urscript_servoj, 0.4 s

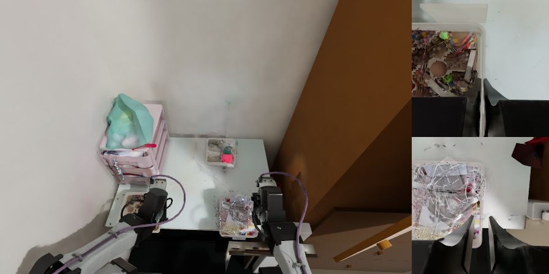R joints 5 47 30 -29 3 3, 235 -219 97, 70 0 -72, 1 -100 0, 20. L joints -26 63 22 -7 -18 -19, 252 156 38, 70 1 -71, 1 -100 0, 3. Camera -92 -40 868, 67 3 -74, 4 -100 -1
servoj([0.0840, 0.8162, 0.5197, -0.5079, 0.0591, 0.0510]) # right
rq_move(197) # right
servoj([-0.4474, 1.1074, 0.3858, -0.1219, -0.3188, -0.3307]) # left
rq_move(247) # left

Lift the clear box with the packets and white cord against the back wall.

servoj([0.1055, 0.8688, 0.3433, -0.2744, 0.0900, 0.0843]) # right
rq_move(195) # right
rq_move(255) # left
